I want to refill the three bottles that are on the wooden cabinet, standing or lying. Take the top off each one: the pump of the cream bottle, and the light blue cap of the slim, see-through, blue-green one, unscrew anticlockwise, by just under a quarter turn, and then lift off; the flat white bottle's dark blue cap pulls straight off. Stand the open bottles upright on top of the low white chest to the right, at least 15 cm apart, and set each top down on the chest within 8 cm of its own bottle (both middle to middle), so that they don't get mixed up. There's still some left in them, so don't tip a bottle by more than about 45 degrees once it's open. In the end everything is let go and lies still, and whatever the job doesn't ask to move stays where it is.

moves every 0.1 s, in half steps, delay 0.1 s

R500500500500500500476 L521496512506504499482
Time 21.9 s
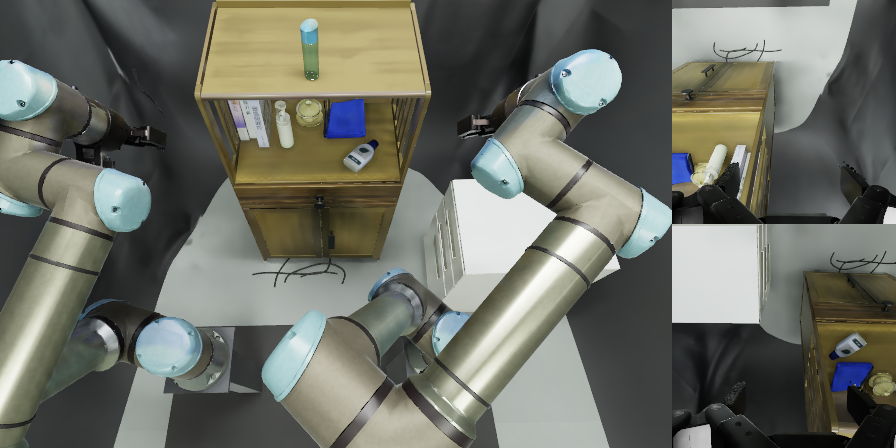C563 R577650379501587550400503497087 L398657377501590545400500501088

R500500500500500500476 L544490523510506498482
R500500500500500500478 L581482543518510498482
R500500500500500500493 L604476555524512497500
L625472564530516495500
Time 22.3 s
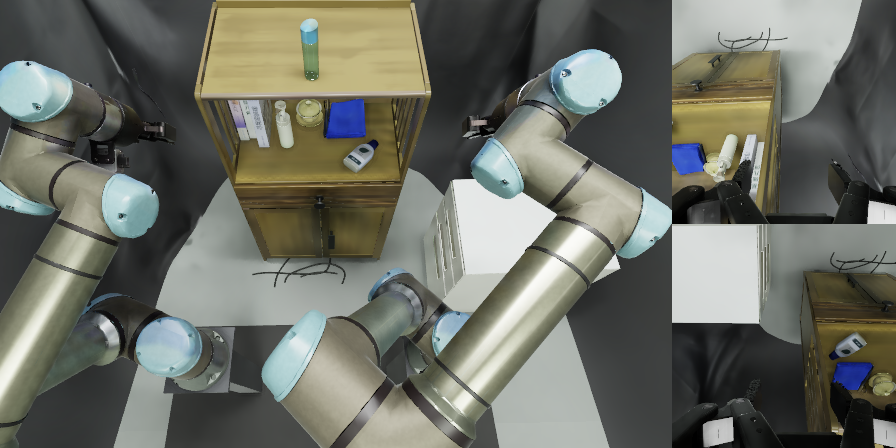C563 R577650379501587550400503497063 L410655383504585553400501507070

L629470565530518495500
L632470567530516495500
L634472566530516495500
L636472566532514495500
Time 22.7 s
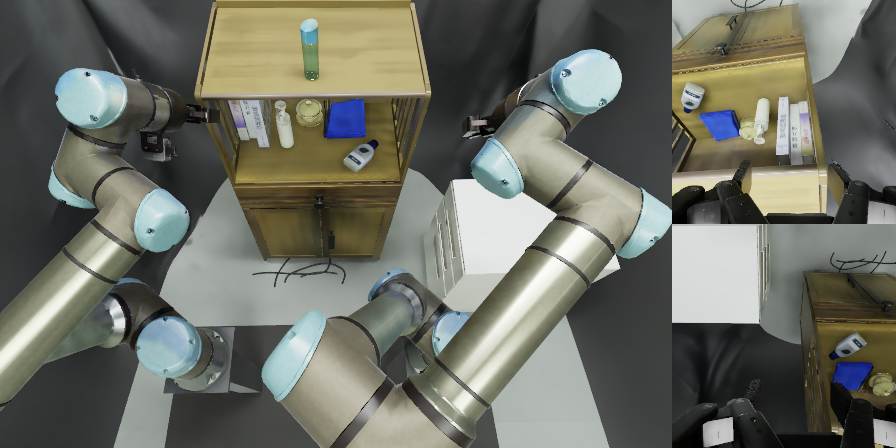C563 R577650379501587550400503497063 L434649395513573567402502517070

L633472565532514495500
L635472564532514495500
L635470562531514493500
L632472559529512493500
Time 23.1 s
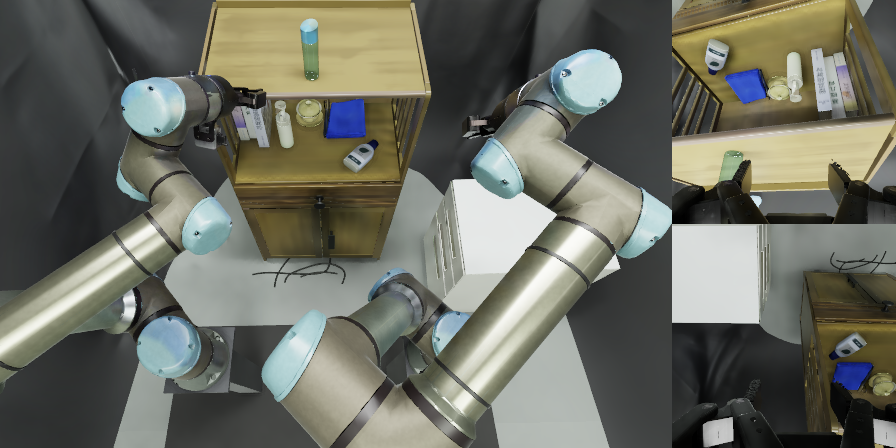C563 R577650379501587550400503497063 L458643407522558579404501526070

L625472556529512493500
L600476545523508495500
L580482535520508496500
L541490518510504498500
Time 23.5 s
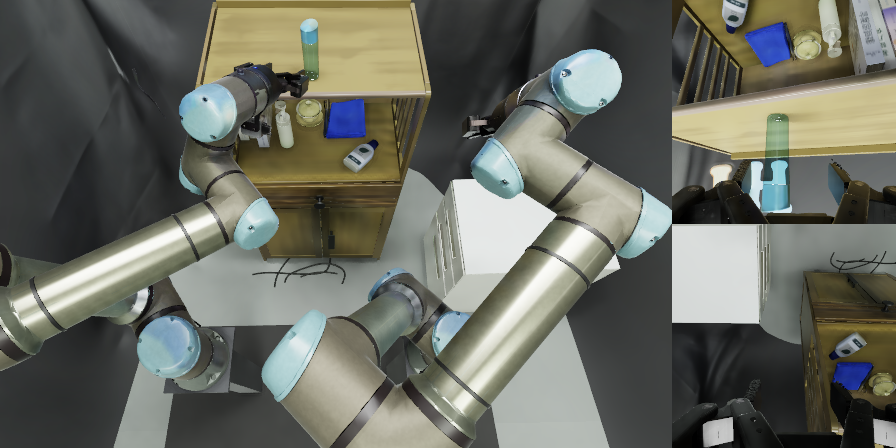C563 R577650379501587550400503497063 L477639416529544585405500532070

L518496508
hold
hold
L504508518
L510520535
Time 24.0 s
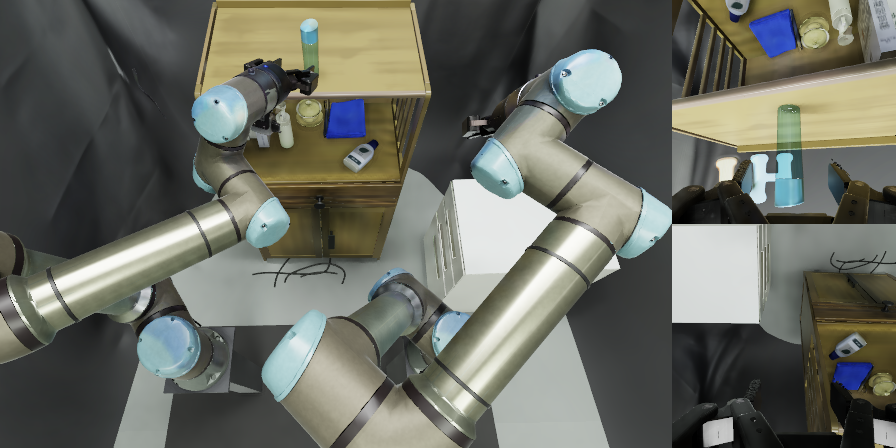C563 R577650379501587550400503497063 L479639417530542586406500533070

L519542565
L525554583
L527558594
L529552592
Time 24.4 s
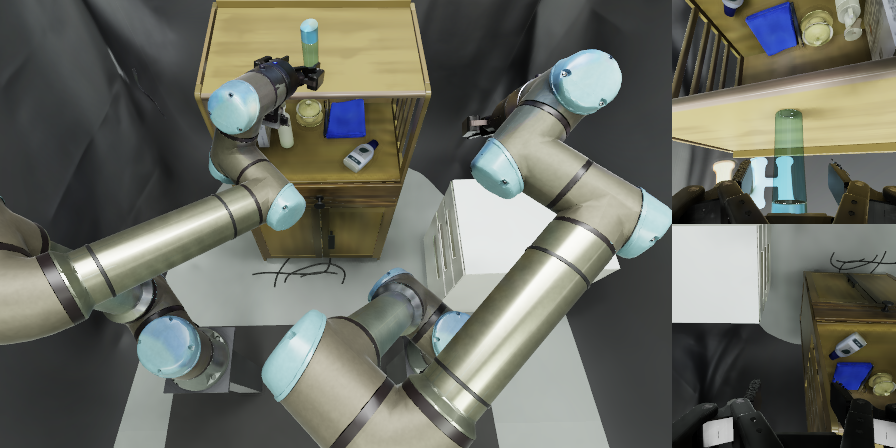C563 R577650379501587550400503497063 L483648430530542586406500533070

L524538572
L520528555
L510514526
L505506511
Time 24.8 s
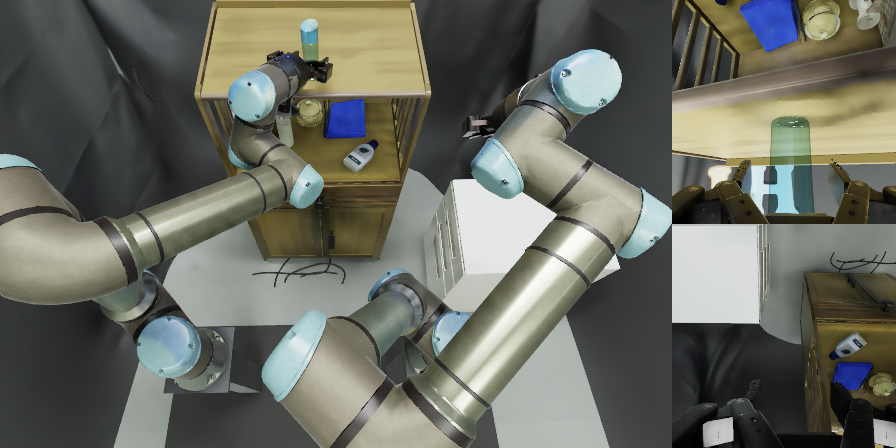C563 R577650379501587550400503497063 L487653441530542586406500533070

hold
hold
R510524498498500500500 L500500500500500500460
R519546494496500501500 L500500500500500500460
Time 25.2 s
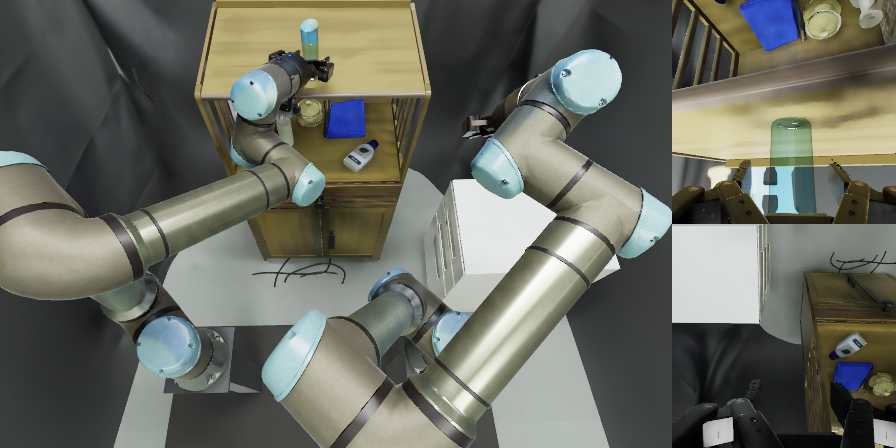C563 R577651379501587549400502497063 L487653441530542586406500533069

R537588490492500500500 L500500500500500500460
R544608486488500501500 L500500500500500500460
R554632484485502499500 L500500500500500500463
R556636483486502501500 L498500500500500500463
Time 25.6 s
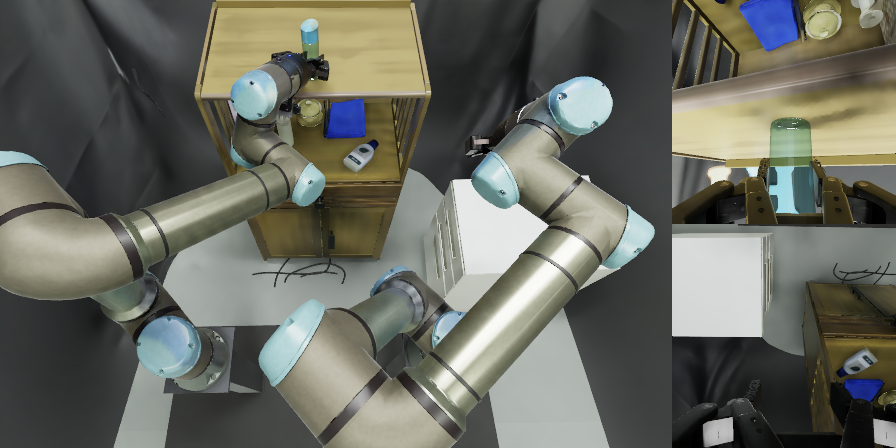C563 R585669377501590543400502497063 L487653441530542586406500533038

R558642483486502501500 L503484495500500500463
R559640481486500501500 L508468492500502500490
R559640481486500501500 L531456466500510500490
R559640479486500501500 L550458448500516498490
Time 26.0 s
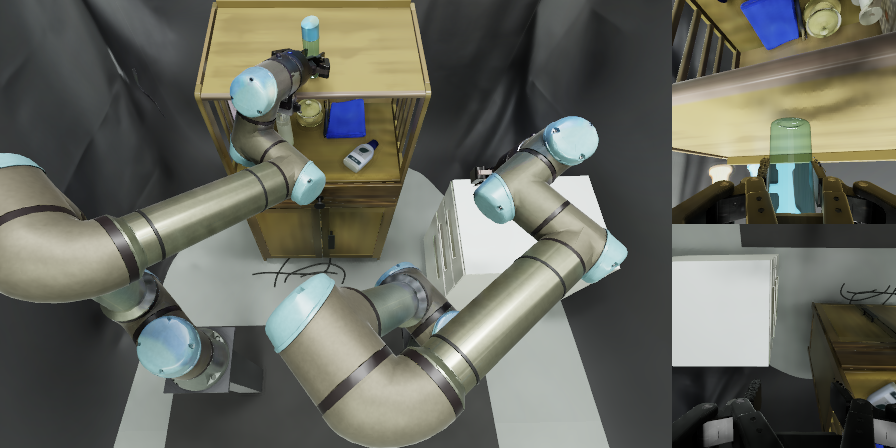C563 R595694374501593535400501498063 L488649440531542585406500534038

R557640479486502501500 L577458415500526500490
R557640479485502499500 L591460402500530500490
R557640479486500501500 L605476391500536500490
R557642479486500501500 L609496392498536500490
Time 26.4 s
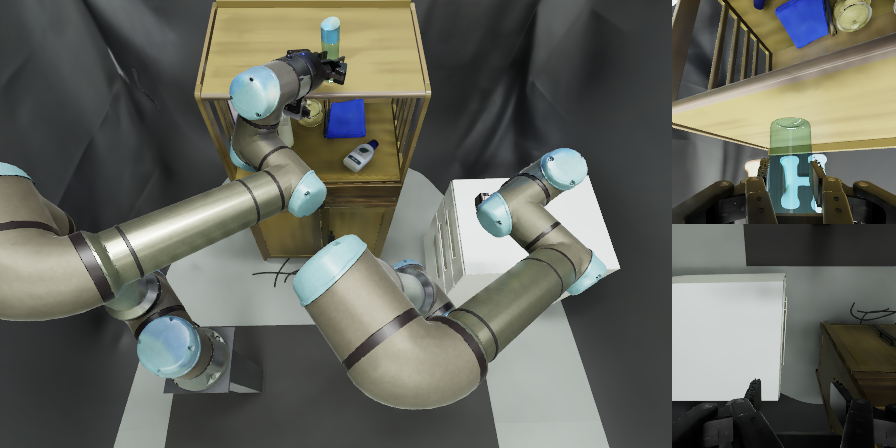C563 R605719370501596527400501498063 L504642423546542578414500550038

R554636478486500501500 L612534403498538500490
R552630478486500501500 L614556413500536500490
R543604480490500500500 L610586434500536500490
R533584484492500502500 L609598445500536500490
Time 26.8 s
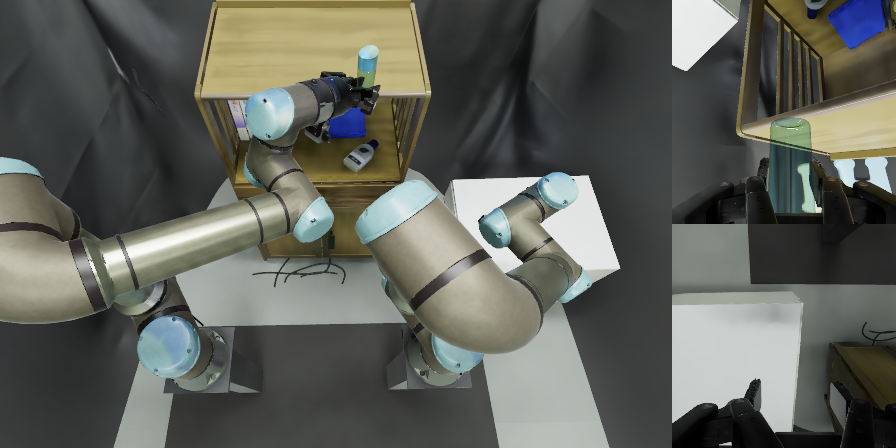C563 R615743366500598519400500498063 L524650407562542566427500569038

R517542492 L604610462500534500490
R507518496 L603616467500534500490
L601620473500532500490
L599622474500534500490
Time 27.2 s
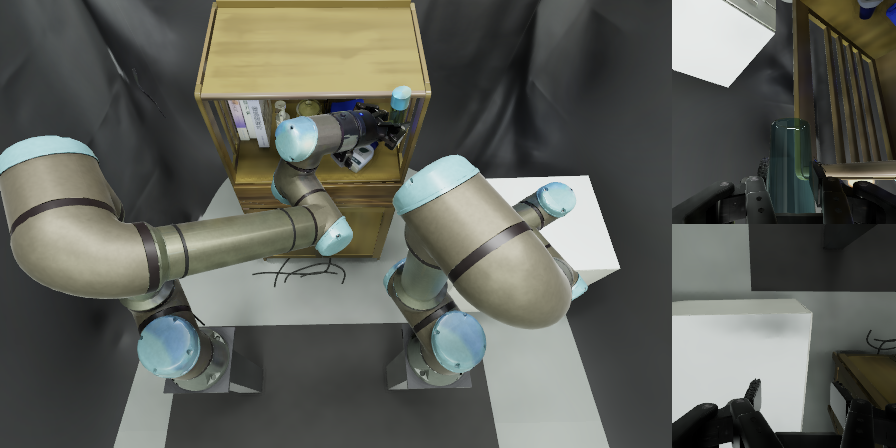C563 R617748365499599517400500498063 L543670401575543551444500583038

L597620476500532500490
L598620478500532500490
L598620478500532500490
L598620478500532500490
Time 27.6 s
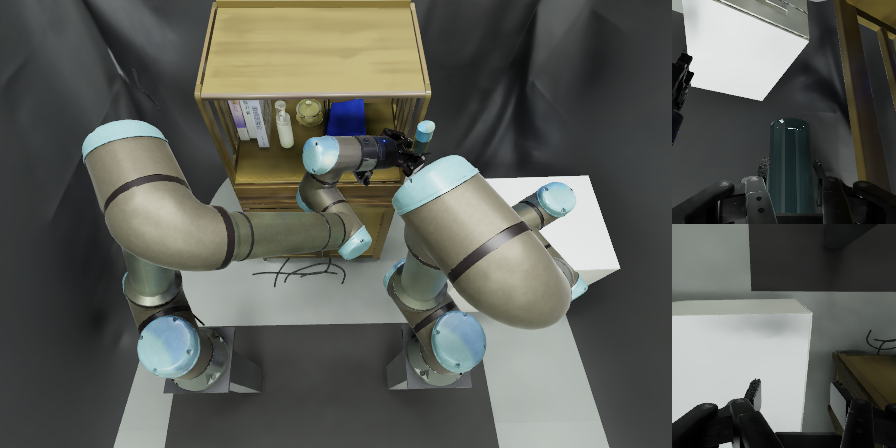C563 R617748365499598517400500498063 L560692397584542534462500592038

L596620479500532500490
L594622479500532500490
L594622479500532500490
L594624479500532500490
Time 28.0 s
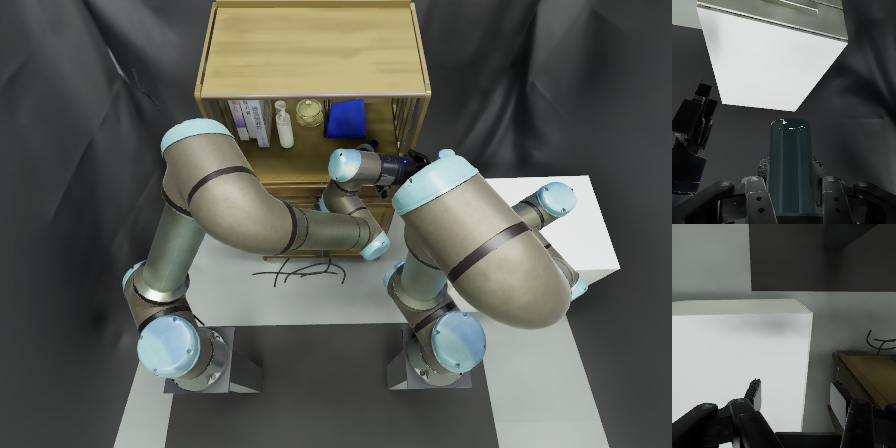C563 R617748365499598517400500498063 L577713393589542517481500598038

L593622477500532500490
L593624475500532500490
L592624473500532500490
L592626471500532502490
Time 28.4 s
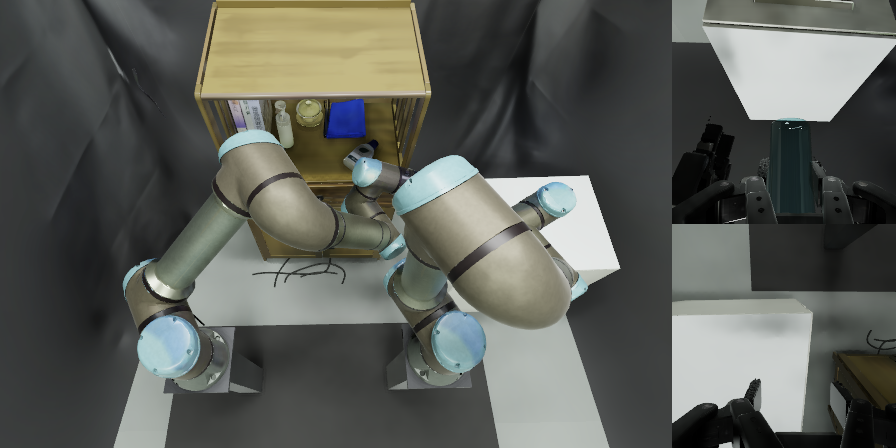C563 R617748365499598517400500498063 L594735389591542499501500600038

L589624468500534502490
L588624464498534502490
L584624455498536500490
L580624445498536500490
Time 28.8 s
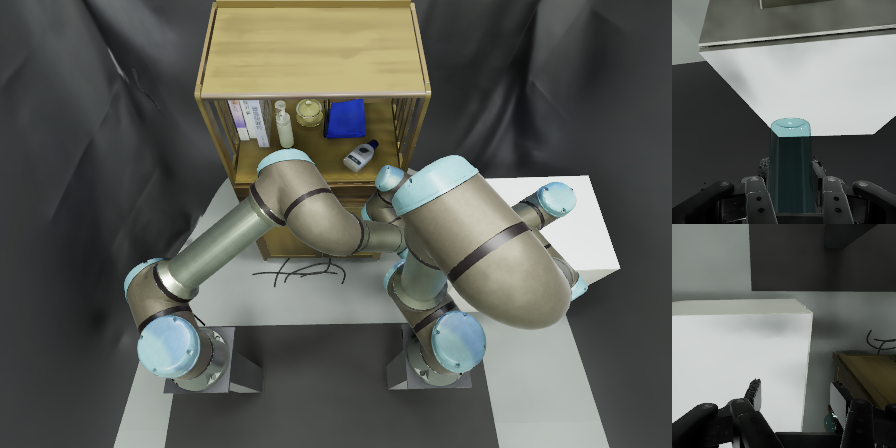C563 R617748365499598517400500498063 L610757383588543480522501598038

L563610424500536500490
L550598411500536500490
L529568411500532500490
L518550424500526498490
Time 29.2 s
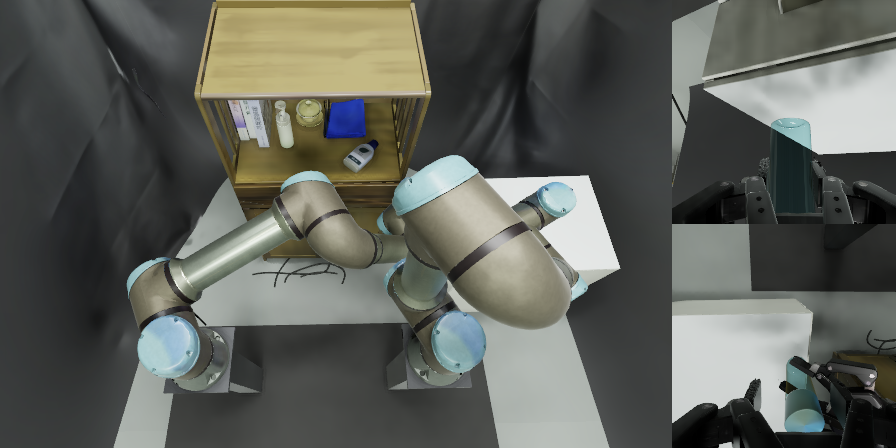C563 R617748365499598517400500498063 L620774369581543461543501590038

L505524456500514500490
L501512479
hold
hold
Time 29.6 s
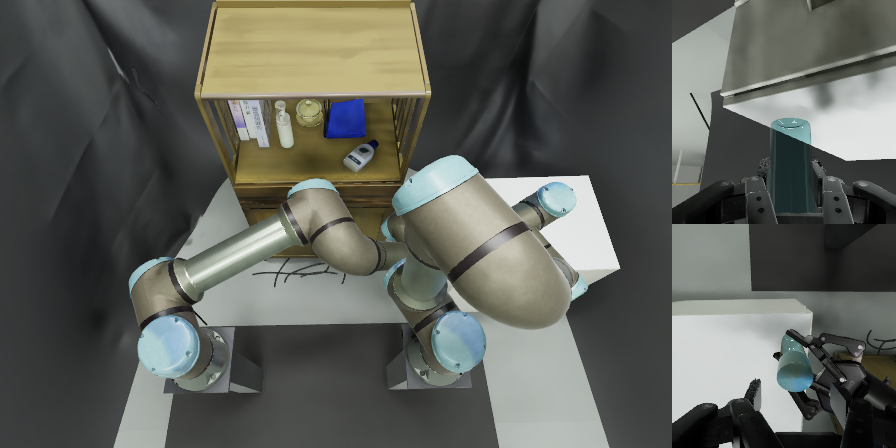C563 R617748365499598517400500498063 L621777363579543456549501587038

hold
R500516500
R498530500
R498550500
R496556499
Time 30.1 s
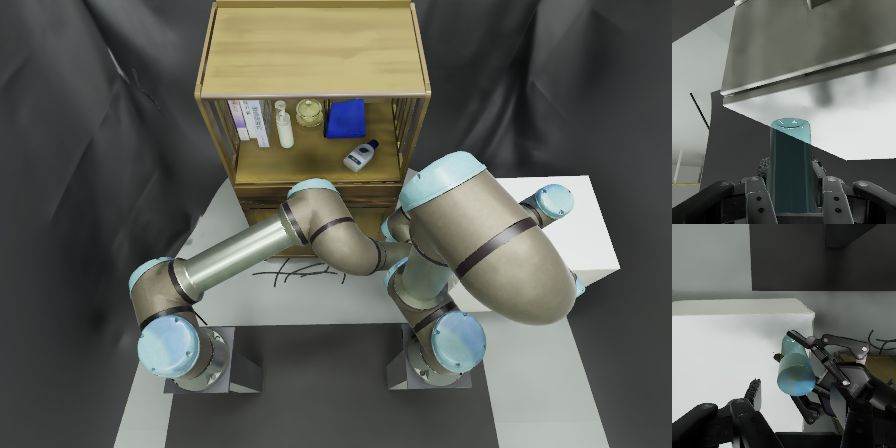C563 R617752365500598518400500498063 L621777363579543456549501587038

R496552499
R496540499
R498522500
R498510500
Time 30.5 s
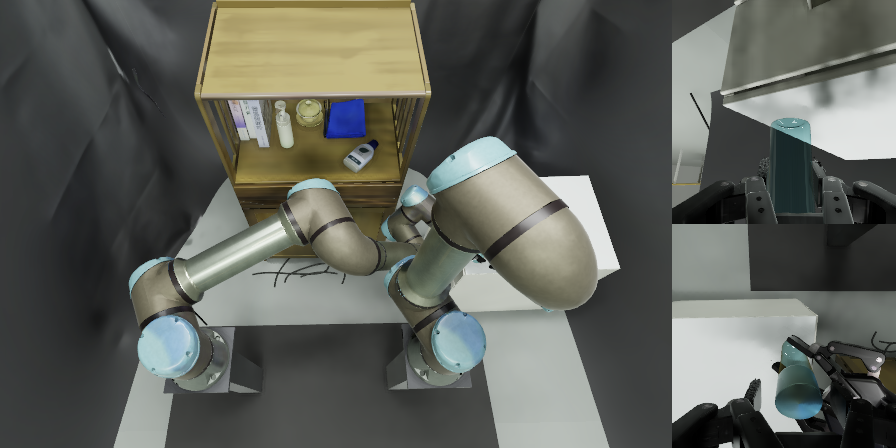C563 R617759365500598517400500498063 L621777363579543456549501587038

R496502499
R496502499
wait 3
R500502500500500500460
R500504500500500500460
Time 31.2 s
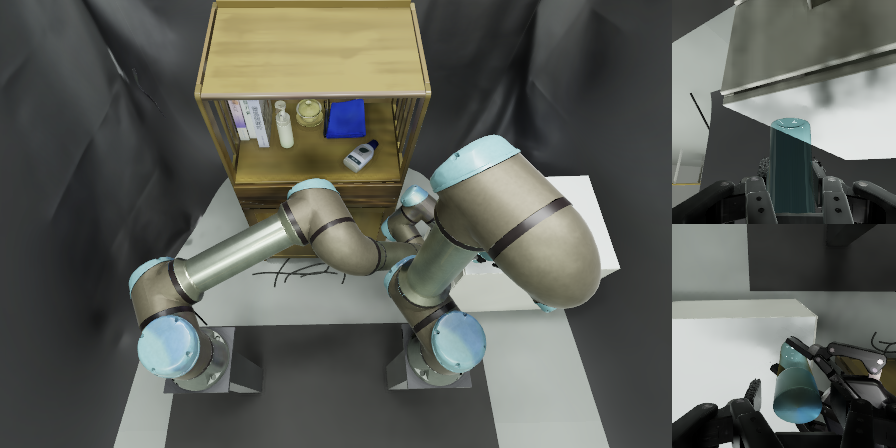C563 R617759365500598517400500498062 L621777363579543456549501587038

R500504500500500500460
R500502500500500500460
R500500500500500500461
R500500500500500500461
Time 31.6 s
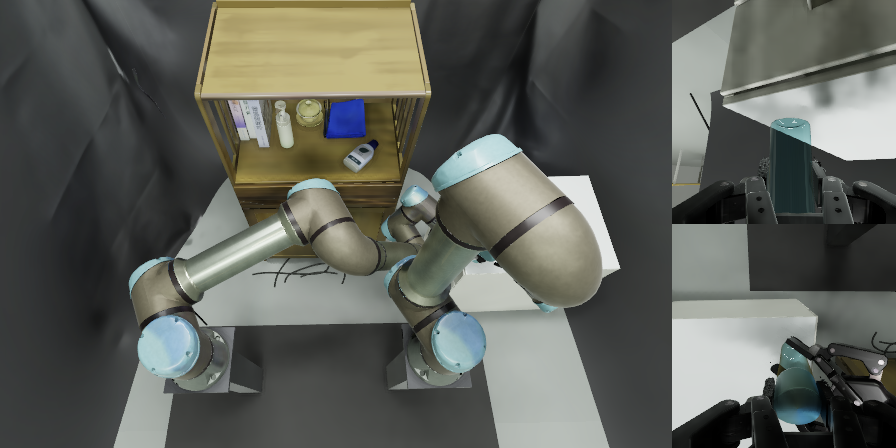C563 R617760365500598517400500498039 L621777363579543456549501587038

R500500500500480500461
R498500500500460500490
R498500500500426500490
R498500498500406500490
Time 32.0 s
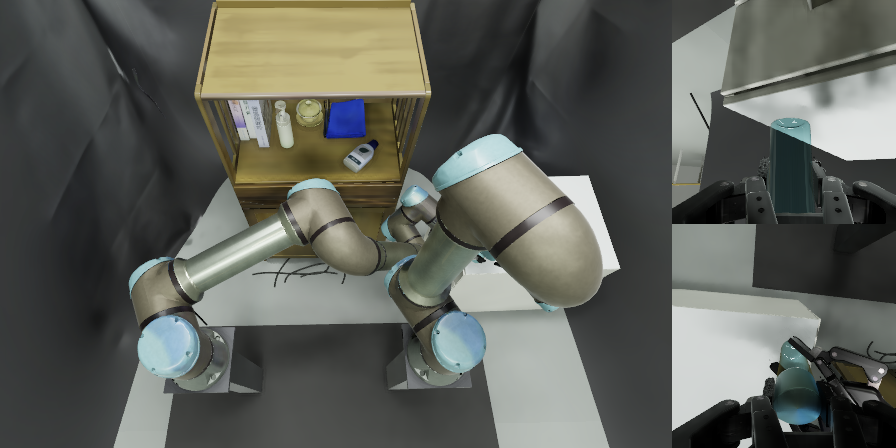C563 R617760365496599517403500477039 L621777363579543456549501587038

R500500498500382500490
R500500498500372500490
R500502498500370500490
R498502498498376500490
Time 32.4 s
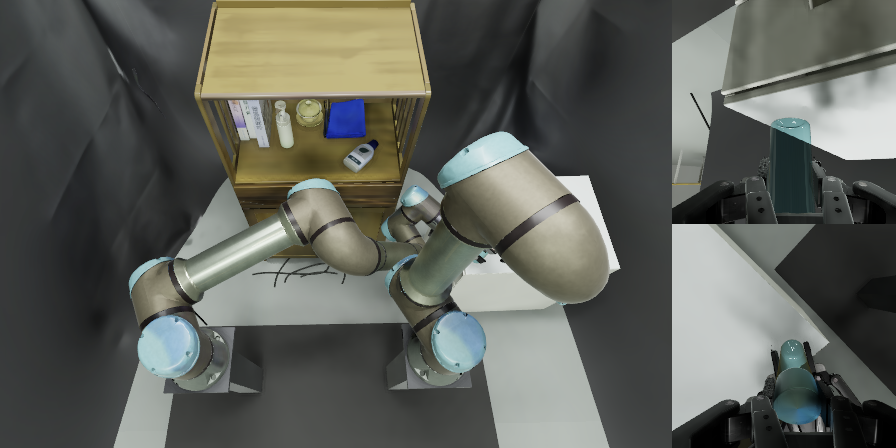C563 R617760365486599510446501416039 L621777363579543456549501587038

R498500498498392500490
R499496496498406500490
R499494496500436502490
R499494496500458502490
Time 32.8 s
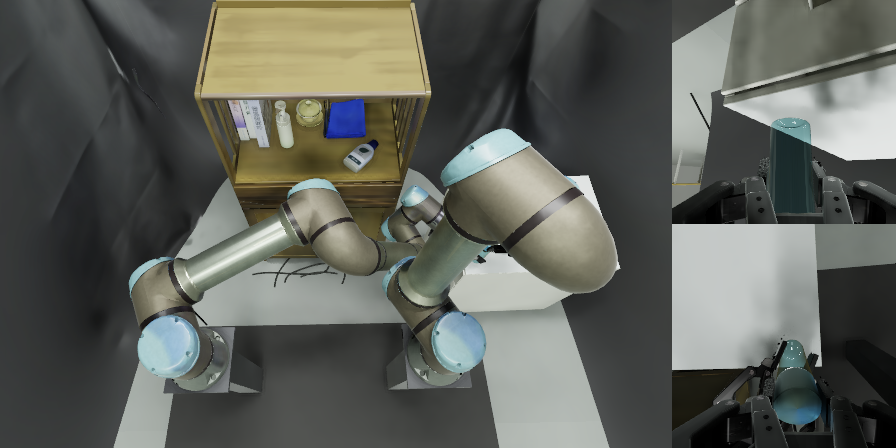C563 R617759365483599500504500400039 L621777363579543456549501587038

R500486498498482500490 L500504502
R500478498498492500490 L500508502
R500468498 L500510502
R498466498 L498516500
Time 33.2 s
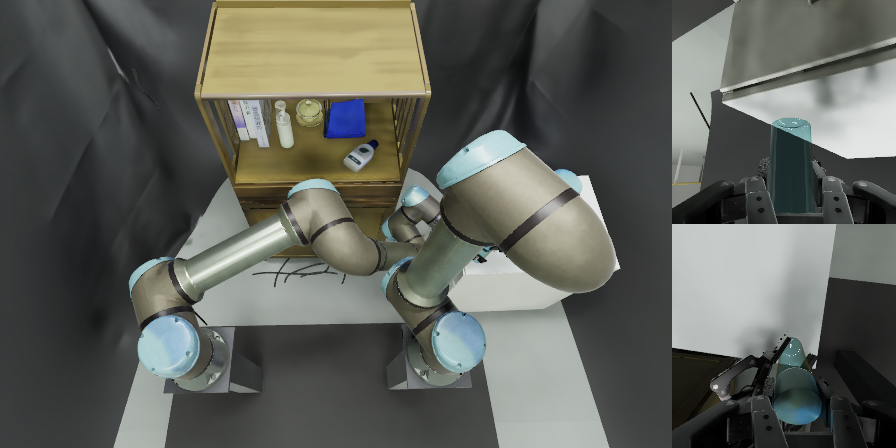C563 R616756365482598498512500401039 L621777363579542455549500587038

R500466498 L498514502
R500466500 L498514502
R500478500 L496512501
R502488500 L496510501
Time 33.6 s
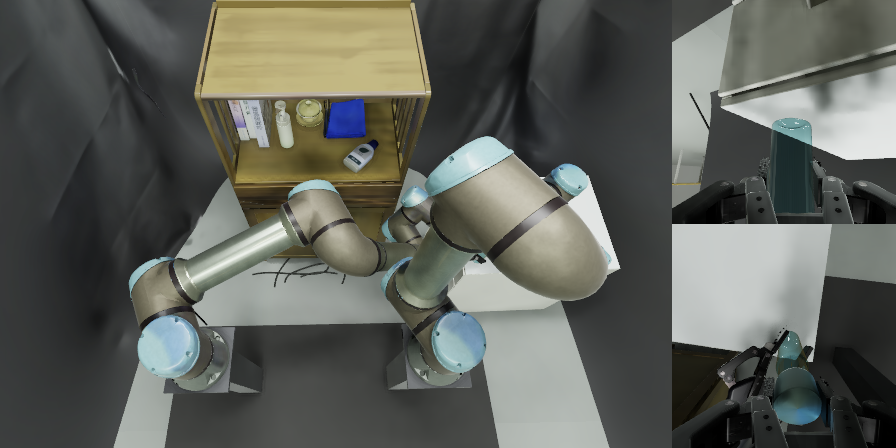C563 R616750365482598497512500401039 L621778363579542456549500587038

L496510499
L498508500
L498508500
L498508500
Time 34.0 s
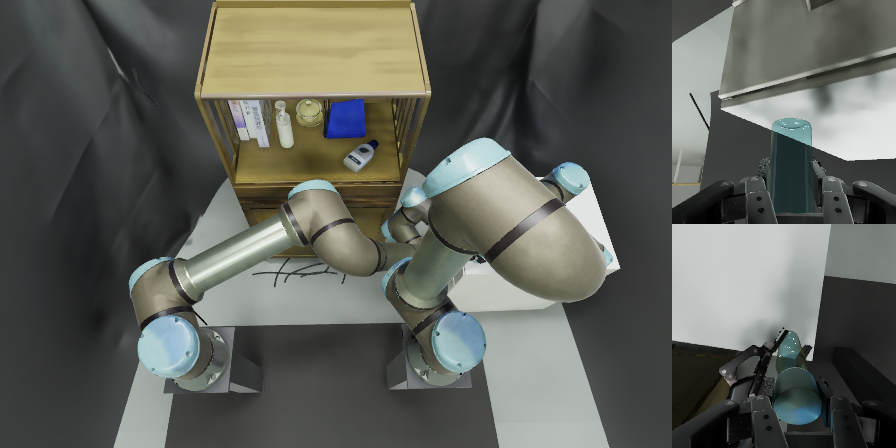C563 R616750365482598497512500401039 L621778363579542456549500587038

L498504500
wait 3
L500504500
L500508500
L500510500
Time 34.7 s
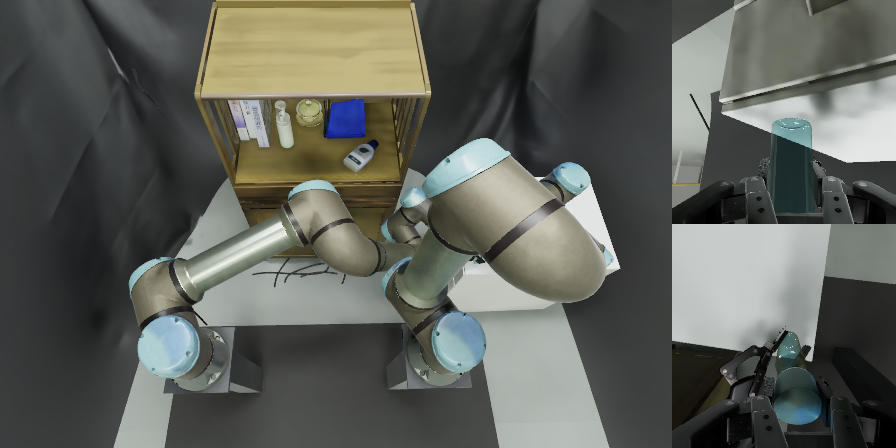C563 R616750365482598498512500401039 L621779363579543456549501587038

L500508500
hold
hold
hold
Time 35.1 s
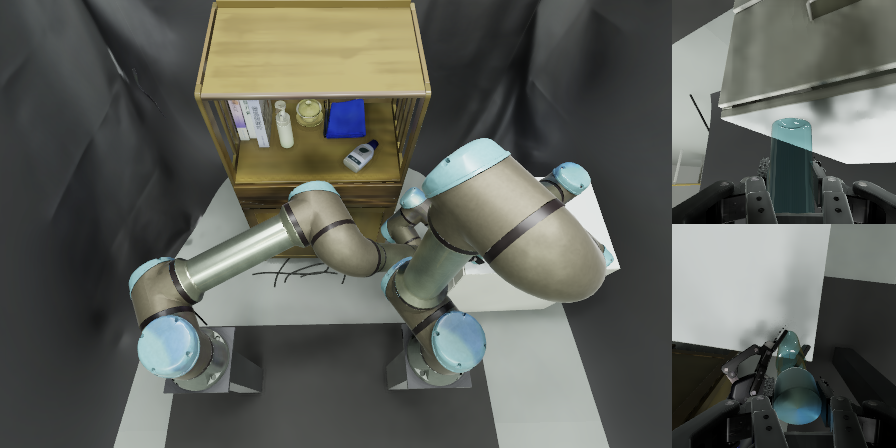C563 R616750365482598498512500401039 L621780363579543456549501587038

hold
R521498503 L500502500500500500540
R544496505500502500490 L500502500500500500540
R563498506 L500502500500500500540
R565500506 L500500500500500500532
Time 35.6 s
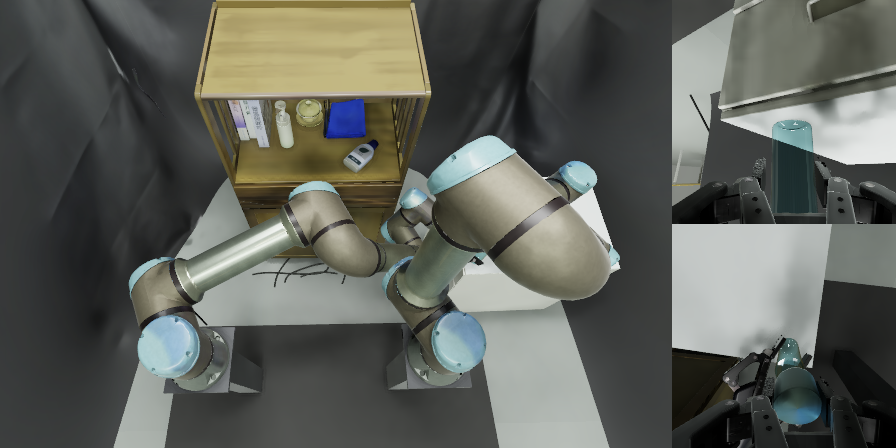C563 R623749365483598498511500401039 L621781363579543456549501587058

R548524506500502500490 L482488510500494500520
R531546503 L461478519500490500507
R508592500 L430464536501478506500
R498618498 L414456546503468512500
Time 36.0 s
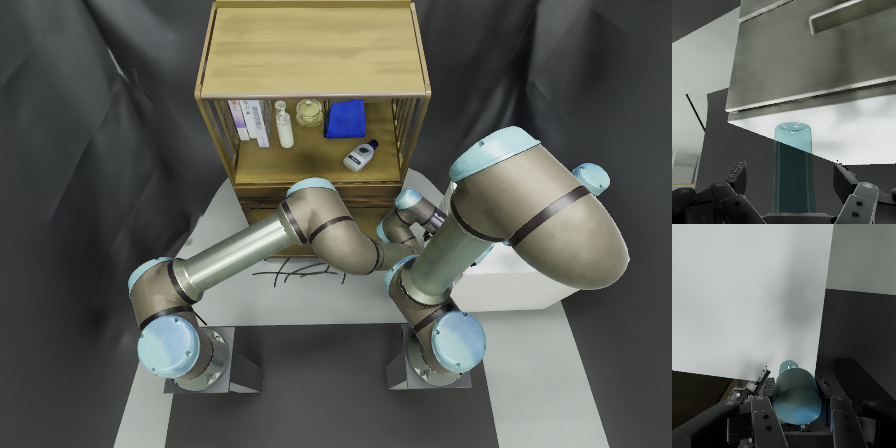C563 R630756367483599498510500401039 L615779366581543460544501590078

R491642496 L396458556501452522500
R491644498 L388460560500442529500
R494622499 L381462563497432531500
R494598499 L377458564494430530500
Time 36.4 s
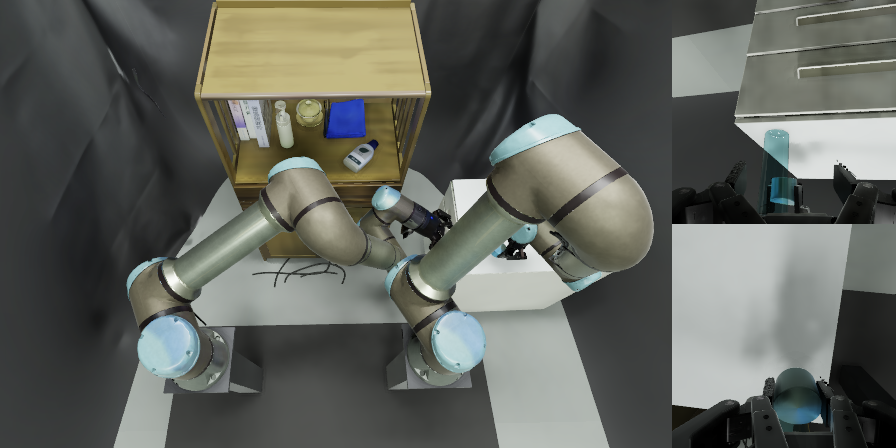C563 R629781366483599498510500401039 L594773377581558488510505599078

R496558499 L373458563491428525500
R494540499 L371460564493426522500
R496516499 L373458563492424520500
R496510499 L373458565492422518500
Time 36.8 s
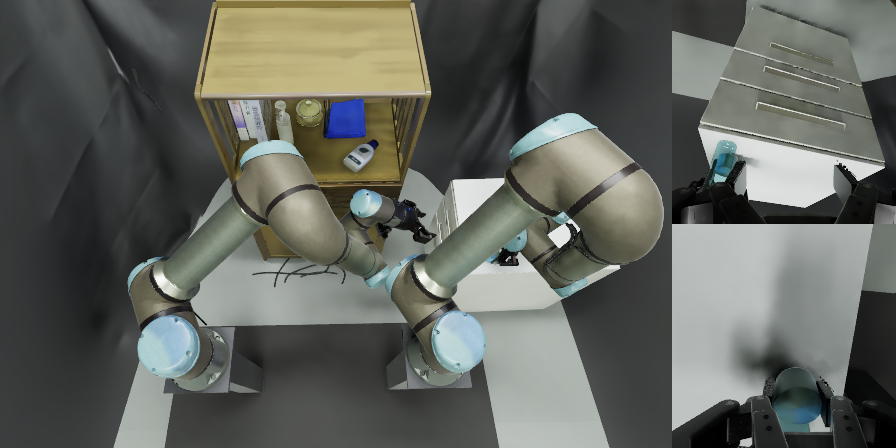C563 R629789366483599498510500401039 L571766388569570521463508593078

R496502499 L374454567493422514500
R496502499 L374454567494420510500
R496502499 L376450567495420507500
L378450566497420507500
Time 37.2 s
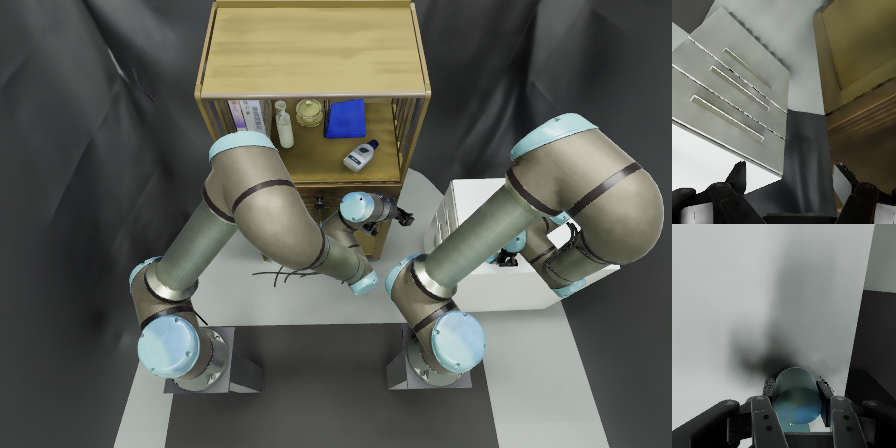C563 R629789366483598498510500401039 L548759401545576547423507563078

L380448568501420506500
L384446567503420505500
L386446568507420503500
L387446570511420504500
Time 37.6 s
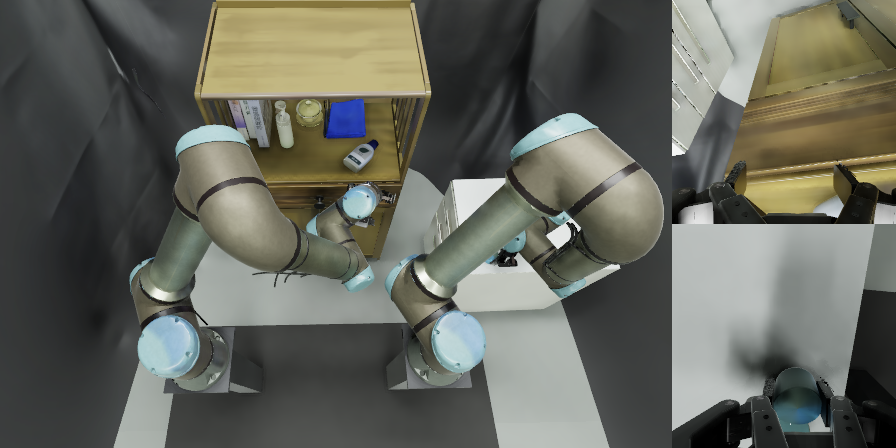C563 R629789366483598498510500401039 L526750413514576563402503518078

L389448572515422505500
L393450571518424506500
L395454573520426508500
L396458575523428509500
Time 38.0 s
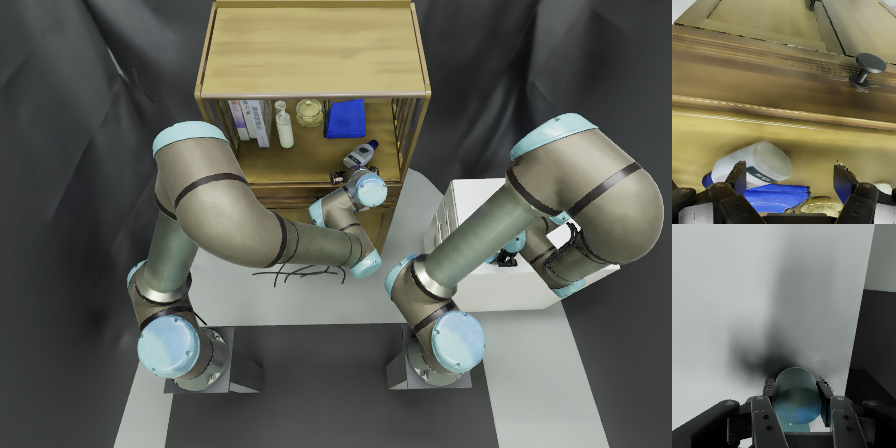C563 R629789366483598498510500401039 L506742426478569569405500470078

L398464576525430513500
L399470578526432517500
L404474575525438519500
L407476572523442521500
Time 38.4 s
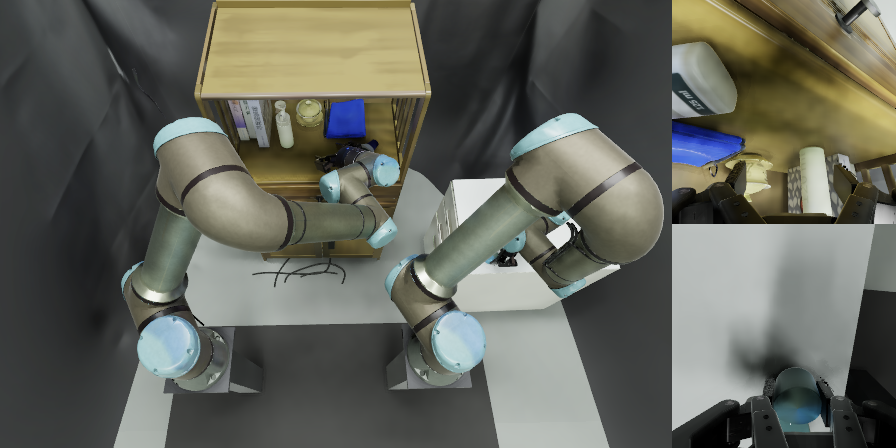C563 R629789366483598498510500401039 L488736440443554562426499433078

L426482555518456518500
L444486543516466515500
L472494521508484507500
L490496510505492503500
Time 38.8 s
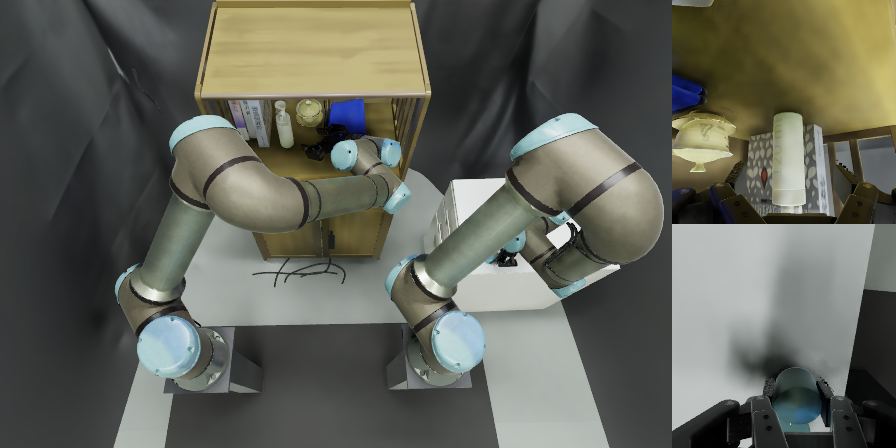C563 R629789366483598498510500401039 L477733448425542551444500417078

hold
hold
hold
hold
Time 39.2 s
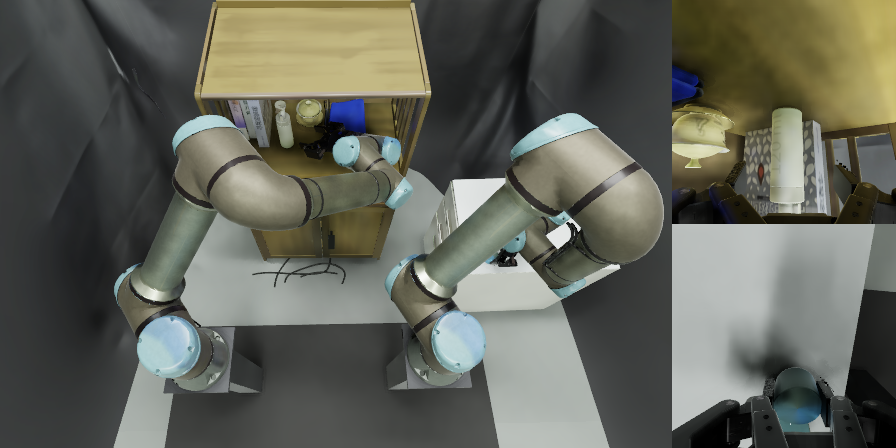C563 R629789366483598498510500401039 L477733448425542551444500417078

R500500500500500500523 L486508509
R500502500500500500523 L470516521
R500500500500500500523 L439532538
R500500500500500500516 L423542550
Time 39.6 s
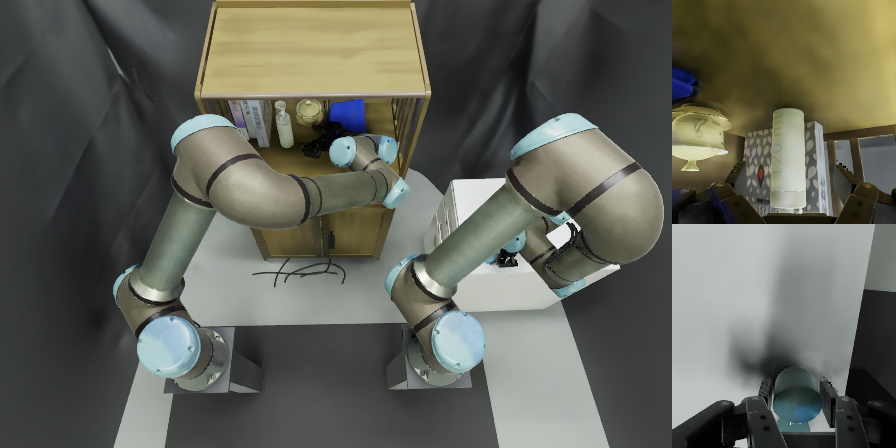C563 R629789366483598498510500401057 L472735451425542551444501417078

R500476500500500500505 L416548554
R502454500 L420544553
R502424502 L437536539
R502410502 L449528530
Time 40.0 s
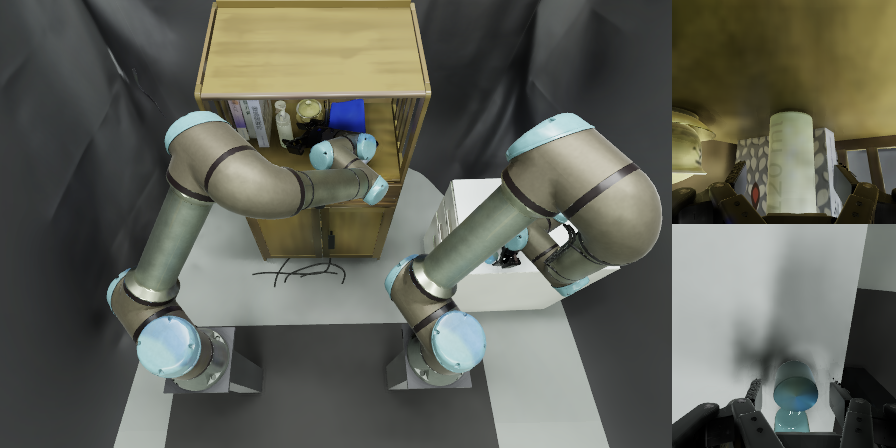C563 R628783366482598498510500401062 L458743461425542551444500417078

R502414502 L474514514
R502428502 L487506507
R502464502
R504482501
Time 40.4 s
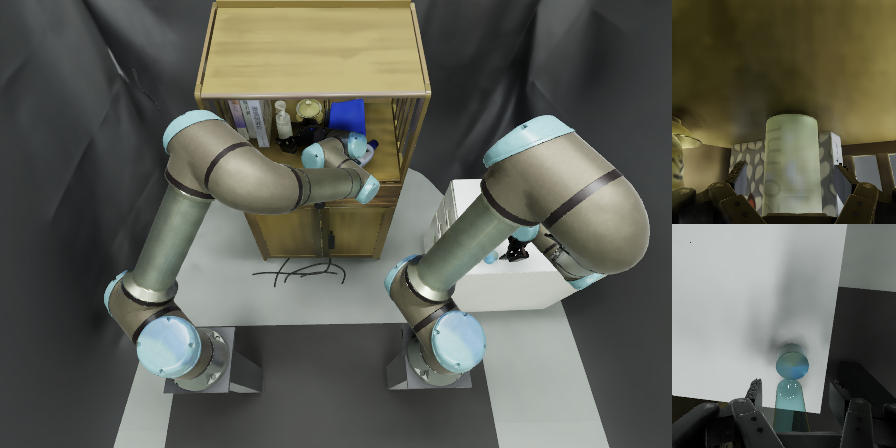C563 R628770366482598498510500401062 L455745463425542551444500417078

hold
hold
R510484506500520498516 L500502500500500498460
R517468513499538496516 L500502500500500498460
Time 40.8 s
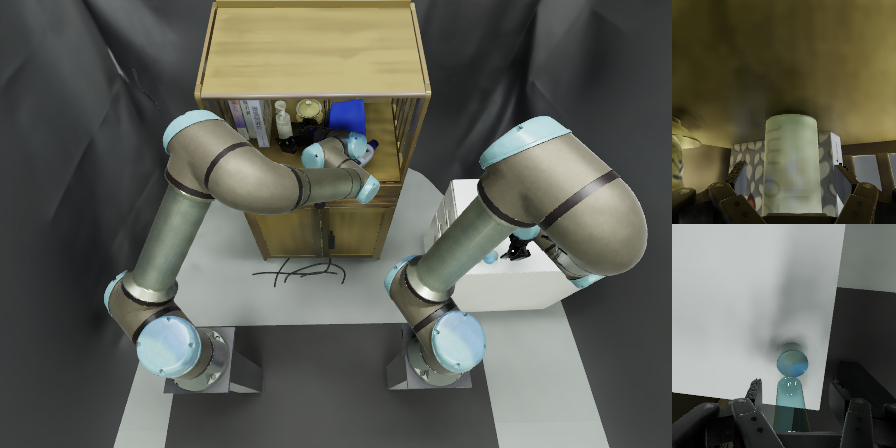C563 R629769366482598498509500400063 L455745463425542551444500417077

R530438526499574494515 L500502500500500498460
R538422534498592492500 L498498498500500500460
R540410551499610494500 L498498498500500500460
R534412562501612494500 L498498500500500500460
